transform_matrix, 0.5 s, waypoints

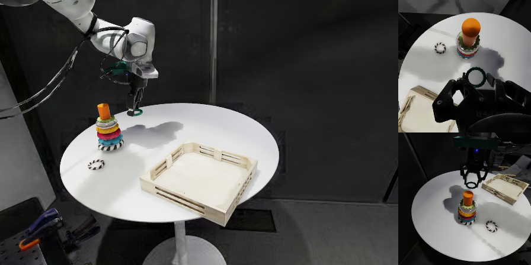R 596 335 156, -16 18 -97, 73 68 1, 64. Camera 184 -484 528, 61 64 -48, 72 -69 -1
matrix: -0.662 0.732 -0.164 0.596 0.708 0.682 0.183 0.335 0.246 0.005 -0.969 0.156; gripper: 0.064

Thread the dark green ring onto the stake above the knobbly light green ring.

matrix: -0.638 0.750 -0.174 0.529 0.725 0.661 0.193 0.383 0.260 -0.003 -0.966 0.251; gripper: 0.024
